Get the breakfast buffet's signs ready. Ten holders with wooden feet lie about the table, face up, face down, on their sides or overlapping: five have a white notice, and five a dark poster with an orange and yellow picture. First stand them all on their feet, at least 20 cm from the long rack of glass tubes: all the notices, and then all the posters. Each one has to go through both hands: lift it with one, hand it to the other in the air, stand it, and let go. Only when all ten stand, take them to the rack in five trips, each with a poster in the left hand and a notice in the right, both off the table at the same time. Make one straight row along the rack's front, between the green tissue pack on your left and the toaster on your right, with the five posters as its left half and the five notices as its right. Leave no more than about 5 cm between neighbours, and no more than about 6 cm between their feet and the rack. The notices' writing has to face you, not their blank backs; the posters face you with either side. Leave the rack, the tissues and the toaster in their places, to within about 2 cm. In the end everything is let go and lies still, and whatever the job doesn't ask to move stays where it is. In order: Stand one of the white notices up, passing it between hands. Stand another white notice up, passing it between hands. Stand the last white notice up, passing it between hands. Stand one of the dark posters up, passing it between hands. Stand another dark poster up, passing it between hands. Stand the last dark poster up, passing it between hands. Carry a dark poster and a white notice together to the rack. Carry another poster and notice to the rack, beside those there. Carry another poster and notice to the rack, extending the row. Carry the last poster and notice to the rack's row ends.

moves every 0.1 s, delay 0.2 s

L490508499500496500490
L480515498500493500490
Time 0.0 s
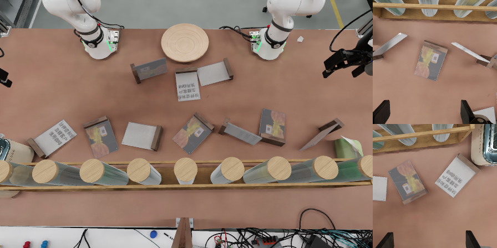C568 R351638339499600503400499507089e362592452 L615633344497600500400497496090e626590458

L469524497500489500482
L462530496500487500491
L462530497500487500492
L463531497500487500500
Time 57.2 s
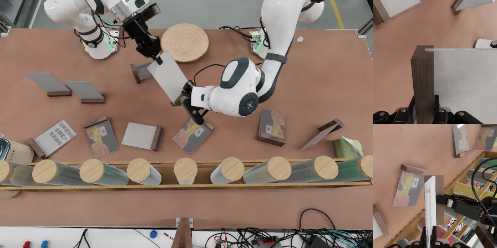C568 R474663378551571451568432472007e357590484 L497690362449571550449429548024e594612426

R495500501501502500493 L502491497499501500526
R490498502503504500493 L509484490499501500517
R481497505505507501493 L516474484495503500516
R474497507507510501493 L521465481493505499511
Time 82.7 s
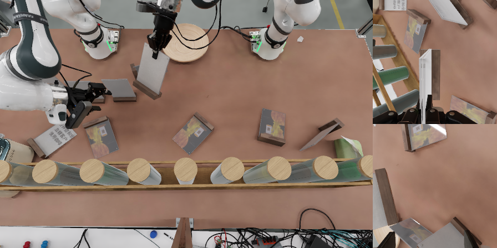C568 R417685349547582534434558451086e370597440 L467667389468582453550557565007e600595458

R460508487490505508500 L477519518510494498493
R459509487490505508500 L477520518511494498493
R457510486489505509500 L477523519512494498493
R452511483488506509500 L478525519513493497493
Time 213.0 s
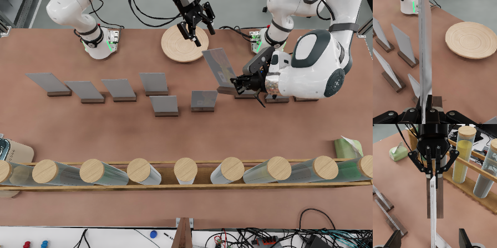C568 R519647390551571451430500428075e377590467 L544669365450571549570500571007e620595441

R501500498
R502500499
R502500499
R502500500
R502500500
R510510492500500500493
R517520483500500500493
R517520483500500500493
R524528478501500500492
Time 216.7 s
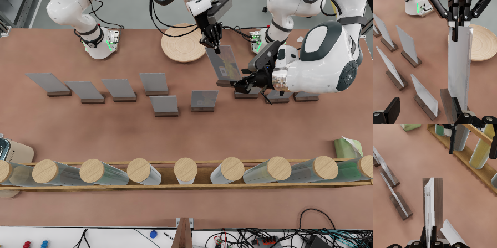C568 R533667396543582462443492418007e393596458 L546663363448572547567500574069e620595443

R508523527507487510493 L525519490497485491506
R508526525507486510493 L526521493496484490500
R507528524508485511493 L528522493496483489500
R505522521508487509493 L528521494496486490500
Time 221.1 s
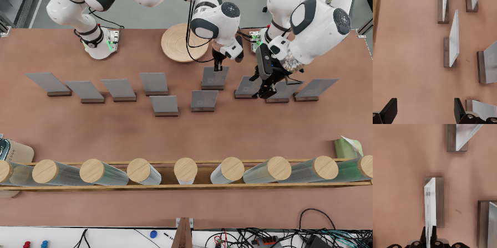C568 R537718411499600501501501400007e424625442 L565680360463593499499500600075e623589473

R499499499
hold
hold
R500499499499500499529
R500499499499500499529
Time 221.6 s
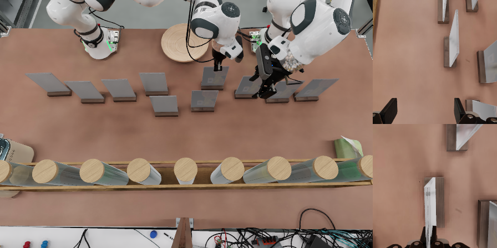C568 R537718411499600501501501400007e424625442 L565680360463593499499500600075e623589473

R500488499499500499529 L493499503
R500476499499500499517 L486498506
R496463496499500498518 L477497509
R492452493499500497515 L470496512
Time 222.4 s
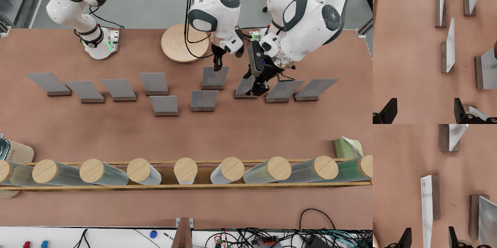C568 R534707408501600500500500400055e420619443 L558679363464593499499500600075e622589474

R461493483500499490506 L471500510
R459496482499499489506 L470501510
R467497488499499491500 L475502508
R465496487498499491500 L474505508
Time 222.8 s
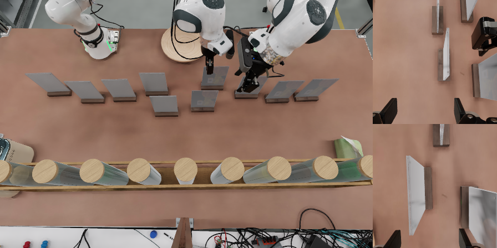C568 R524702401508600502500502400075e410610443 L550679367464593499499501600075e622589474

R466494487498499491500 L473508508
R463494483498498490500 L470510509
R471494487498499491500 L474509507
R469494485498499491500 L474512506
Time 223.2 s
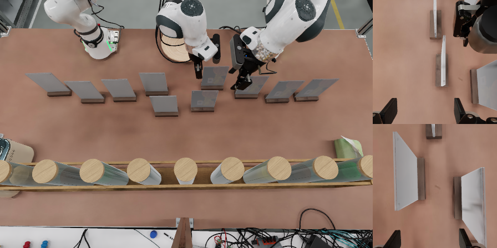C568 R514703396514599502500502400075e401604445 L544679369464593498499501600075e621589475

R468494484498499491500 L474515505502500502500
R465494481498499491500 L471518505502500503500
R472494484498499492500 L475516504502500503500
R470494482497499492500 L475518504502500503500
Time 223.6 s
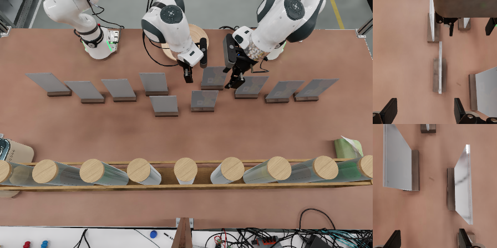C568 R503703391520598503501503400075e393599447 L539682372464593498499502600075e620589474

R470494482497499492500 L476520505502500503500
R466494479497499492500 L475523506502500503500
R473494482497500493500 L478519505502500502500
R470494480496500494500 L479521505503500503500
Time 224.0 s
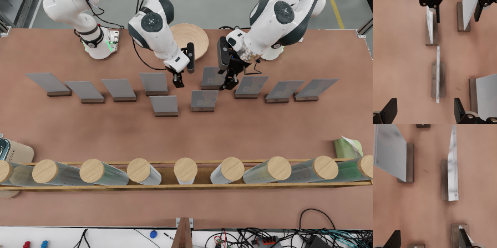C568 R493704385525597504501504400075e388596450 L534687373464593498499502600075e619589472

R469495479496500493500 L480523503503499503500
R467495478496499493500 L481526503502499503500
R472495481496500494500 L482523503502499503500
R475495482496500495500 L484522503502500503500
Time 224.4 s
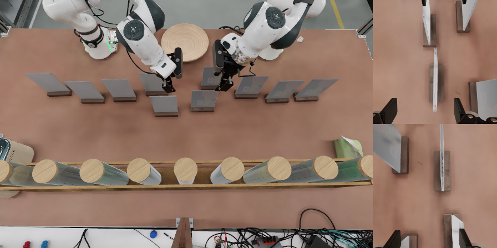C568 R483705380529596504501504400075e384595451 L531692374464593498499502600075e618589469

R480494484496500495500 L485519503503500503500
R484494486496499495500 L487516502503499503500
R486494487496500495500 L487515502502499503500
R488493488496500496500 L487513502502499503500
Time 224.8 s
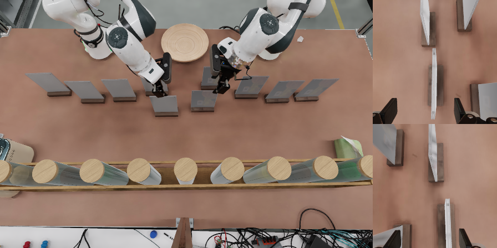C568 R475706375532595504501504400075e381594453 L529698375464593498499502600075e617590465

R491493489496500496500 L487511503502500503500
R493492490496500496500 L488510503502500503500
R494492491496500496500 L488509503502500503500
R494493490495500497500 L488509502502500503500
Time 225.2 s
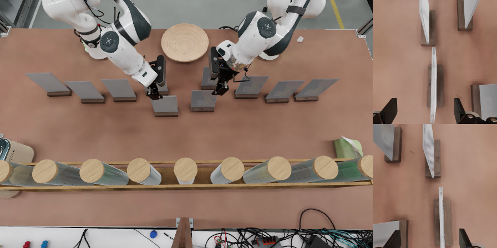C568 R470706373534594504501504400075e380593453 L528701375464593498499502600075e616590464

R493493490495500497500 L488509502502500503500
R495493492495500497500 L489508502502500503500
R498492493496499497500 L489507502502500503500
R500492495496499497500 L490505502502500503500
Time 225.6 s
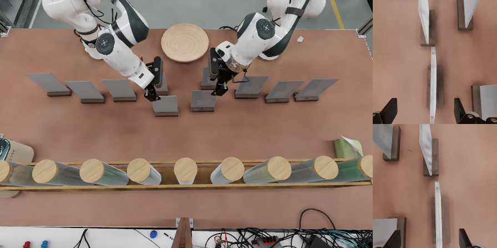C568 R468706371535594504501504400075e379593453 L528703375464593498499502600075e616590463

R501491495496500498500 L490504502502500503500
R502491495496500498500 L490504502502500503500
R502491495496500498500 L490504502502500503500
R501492497497500498500 L491503502502500502500
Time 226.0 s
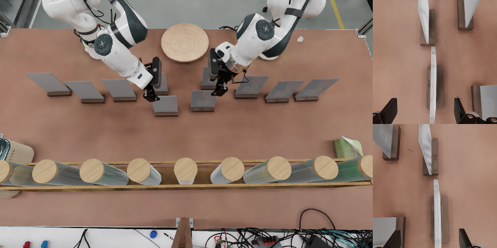C568 R467706371536593504501504400075e379593453 L528703375464593498499502600075e616590462

R501495499 L493502501
R500498500 L495500499
L496498498
L497497498
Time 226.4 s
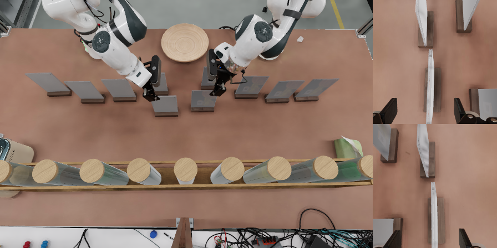C568 R467704370537593501501501400075e379593455 L526705376463593499498500600075e615590461

R501502500 L499498499
R502501499
R502501499
R502501499
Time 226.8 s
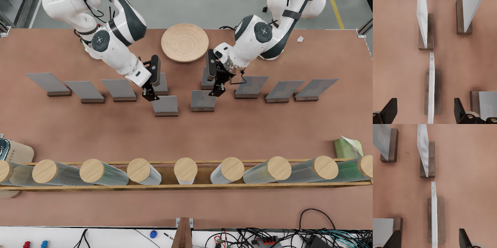C568 R467704370537593501501500400075e378593455 L525704376462593499499500600075e615591460

R502501499
R502501499
R502501499
R506515498 L497514502
R510529497 L493529503
R510530497 L493528502
R512540496 L491537502500501500500
R514542495 L491539502
R513536495 L492533501
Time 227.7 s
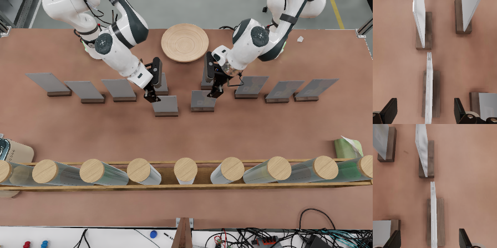C568 R469709370537593500501500400075e380593453 L524709376462593501499499600075e614592457

R510524496 L495521501
R507511496 L499508500
R507502496500499499460 L501500499497500500460
R507498496500499499460 L501496498497500500460
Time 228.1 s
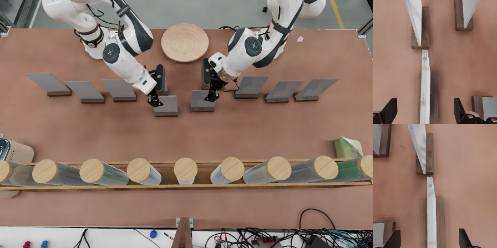C568 R470719369537593501501500400075e383596447 L521719377462593502500497600075e612594450

R506498497500499499460 L501496498497500500460
R506500497500499500460 L501496499497500500460
R505500498500500500460 L501496499497500500460
R505501498501500500466 L502496500498500499469
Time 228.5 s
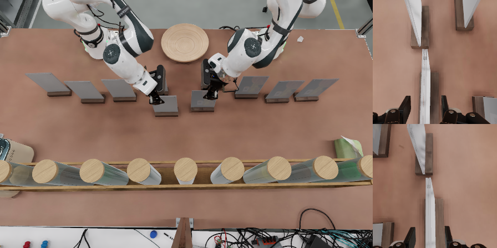C568 R470718369537593500501500400037e383596447 L521719377462592502500498600037e611594449

R503493498501500500479 L503488502499500499484
R502484498501500500493 L503480502499500499493
R501473499501500500493 L504469502499500499493
R500464500501500500493 L504461502500500499493
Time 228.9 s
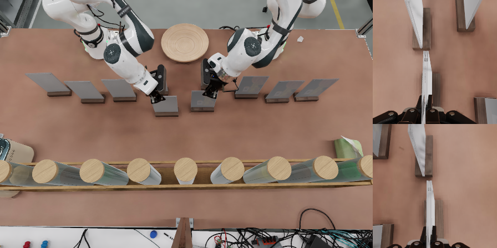C568 R472718369537593500502499400007e383596447 L521718376462592501500499600007e612594450

R497468501 L504467502
R493474502 L504476500
R491482503 L504487499
R490487504501502502493 L504494498
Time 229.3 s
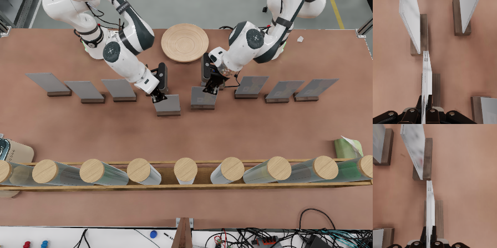C568 R474712368539592501503500400007e383596447 L521710377462592500502501600007e613592455

R491490504500502502493 L504498497
R492494503 L502498497
R494498502 L501498497
R495502502 L499498498
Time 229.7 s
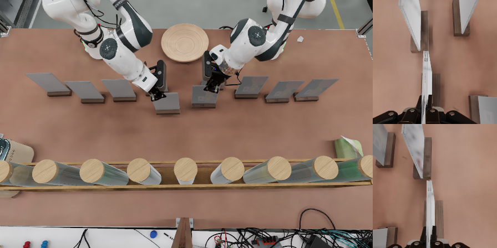C568 R473709368539592501502501400007e382595449 L522709377462592501500499600007e614591457

R497503501
R499503500
hold
R502500498
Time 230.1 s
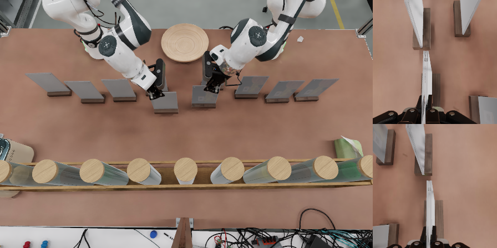C568 R471708369537593501502500400007e381594451 L522708377462592501500499600007e614591457

R502500498
R502500498
R502500498
R502500498
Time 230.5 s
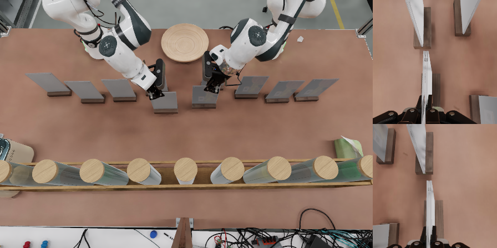C568 R471709369537593501502500400007e381594451 L522708377462593501500499600007e614591457

R502500498
R502500498
R502500499
hold
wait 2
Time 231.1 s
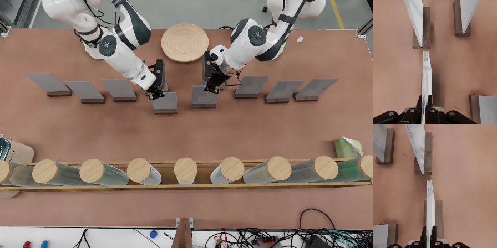C568 R471708369537593500502500400007e381594451 L522708377462593501500499600007e614592456

R502501486 L500501486
R503501472 L499502471
R504501458 L499502456
R505504463 L498502461
R507507460503500501493 L496504457
R508509460504499501493 L494504456
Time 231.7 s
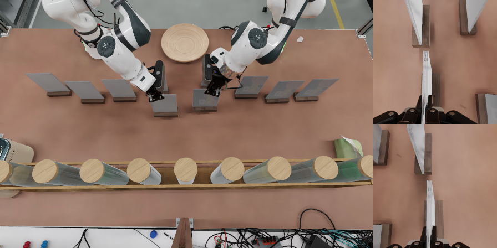C568 R471707363538593498501497400007e381595449 L522707371463593499500501600007e613592453

R510509455504499501493 L493503452
R510508451504499500493 L493502448501499501493
R510508449503499500493 L493503446
R510509448503499500493 L493503445
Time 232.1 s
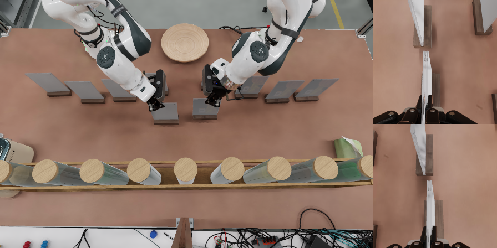C568 R472707352537593498501497400007e384598441 L522708359463593500500500600007e612596444

R510509449503499501493 L493504446
R510509449503499501493 L492503445
R510509449503499501493 L492503445
R510509449503499500493 L492503445
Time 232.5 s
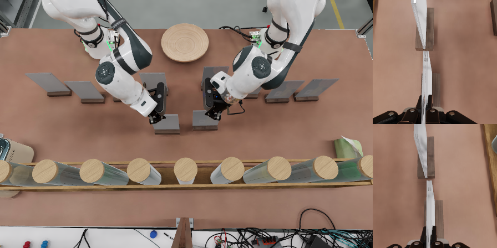C568 R474707339538593498500497400007e387604432 L522708344463593499499500600007e611601434

R509510449503499500493 L492503445
R508510449503499500493 L492503446
R508513451503499501493 L491505446
R508515455503499501493 L490506450
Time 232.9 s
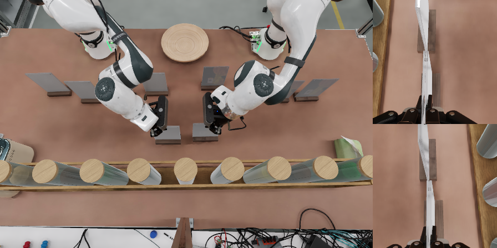C568 R476707325538593498500498400007e390612423 L522708329463593499499500600007e609608424

R509516461503499501493 L490507455
R508515472503499500493 L489507468
R509519481 L487511477
R508520488 L486513484
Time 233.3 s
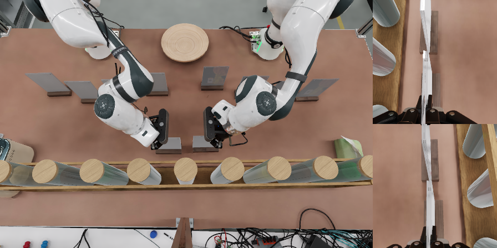C568 R477708313537593498500498400007e392621415 L522709315463593500498500600007e607616415

R508521492502498501493 L485514489
R508520495502498501493 L486513491
R507517497502498501493 L488510493
R507516499502498501493 L490509495
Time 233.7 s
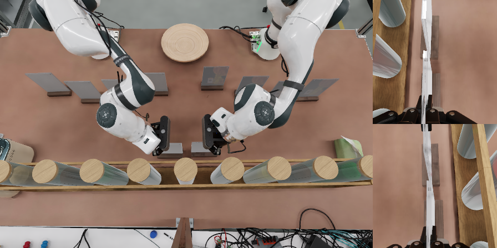C568 R478712309538592499500498400007e394626411 L520713311462593500498499600007e606621411

R506516500 L492509496
R505516501 L492510497
R505517501 L492511498
R505517501 L492510498
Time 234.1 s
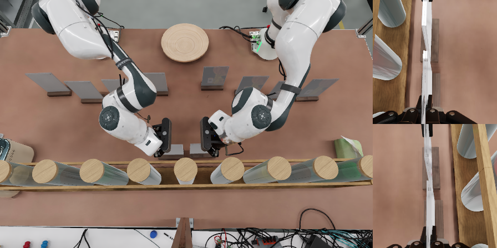C568 R479714308538593499500499400007e395629410 L519715310462593500498499600007e605624409

R505515500 L492507497
R504513500 L492505496
R504511499 L493503496
R504510499 L493502496
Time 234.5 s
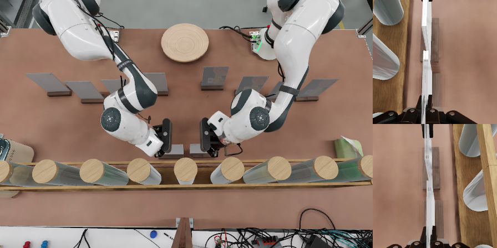C568 R479716309538593500500499400007e395629410 L519718310463593501499498600007e604625409

R504510499 L493502496
R504510499 L493502497
R504509499 L493502497
R503507499 L494502498
R501504500 L497502498
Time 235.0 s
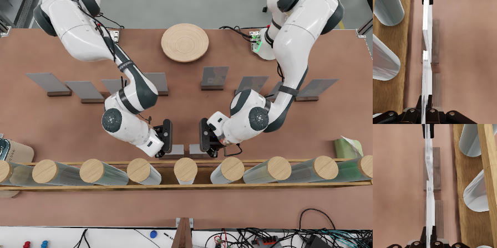C568 R480717309537593500501500400007e395630410 L518718310463593501499499600007e604625408

R499502501
R498502502
R498502502
R498502502
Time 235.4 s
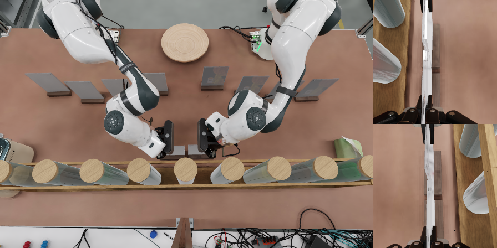C568 R481718308538593500501500400007e396632409 L516719309463593500499500600007e603626408

R498502502 L500498501
R498502502 L500499502
R498502502 L500499502
R498502502 L500499502
R498502502 L500499502
R498502502 L500499502
R498502502501500500529 L500499502500500500529
R498502502501500500529 L500499502500500500529
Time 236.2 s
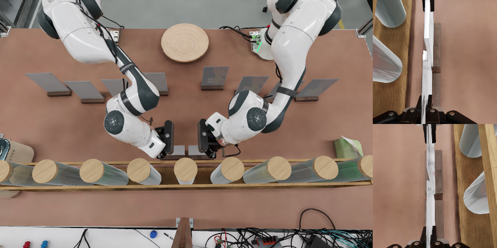C568 R481718308537593500501500400007e396632409 L517718309463593500499500600007e603626408

R494493501500500500529 L504489502500500500529
R493481499499500500517 L508480502500500500517
R490467503499500500515 L514470508500500499519
R486455508499500500511 L520463515501500498514
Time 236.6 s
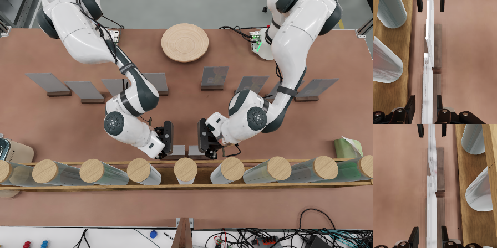C568 R479719309536593502502501400034e396632409 L517717308462593499499501600034e603625409

R483452519499500502528 L522467530502500496531
R481456530499500503518 L522473544503500494519
R483467532500501504517 L518484545503500494517
R484477541500501505514 L516494551503499493512
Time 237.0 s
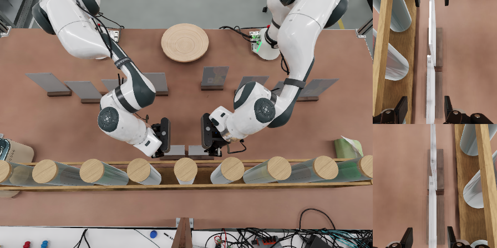C568 R477711309535594501502500400054e395628411 L520706309463593497499503600057e605620412

R485485546500502506510 L516500554503498492507
R486488551499503507510 L516504558503498491506
R488489554499503508500 L516504559501498491500
R488488554498503507500 L517503559500498490500
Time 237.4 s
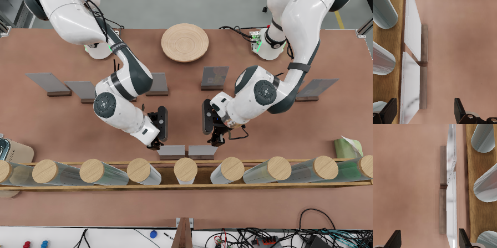C568 R473705319531595503505502400075e392618417 L522701322468595500500500600076e607611421

R488488553497504507500 L518502558499498490500
R489489538496504504500 L517502543499498492500
R489490538496504504500 L517502541498498493500
R488490539496504504500 L517504542498498493500
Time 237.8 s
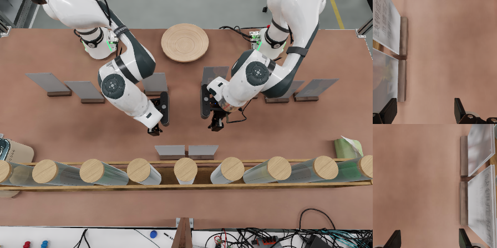C568 R471704333523597505505504400075e391610426 L523701337474597502500498600076e608603430

R488491544496504505500 L517505547498499492500
R491491535496504503500 L514505538499499493500
R492490538496504503500 L515503541498499493500
R491490540496503503500 L515502542498498493500
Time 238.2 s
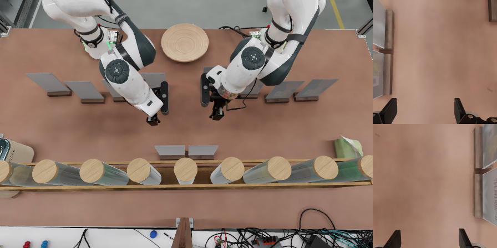C568 R468704344518598505505504400075e389604433 L526701349478598502500498600076e610599438

R490491545496503504500 L517503547498498493500
R493491536496503502500 L515503538498498494500
R493491538495503502500 L516503540498498494500
R493491540495503502500 L516503541497498494500
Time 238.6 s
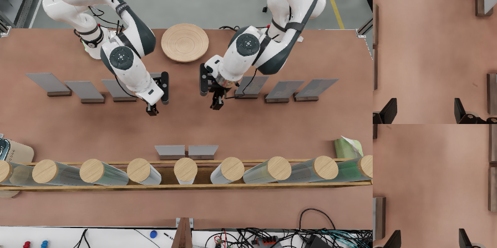C568 R466704355513599505505505400075e387600440 L527701360483598502500498600076e611595445

R491492545495504503500 L516504547498499493500
R494492536495503502500 L514503538497499494500
R493492538495503501500 L515503540497499494500
R493493539495503501500 L516503541497498494500
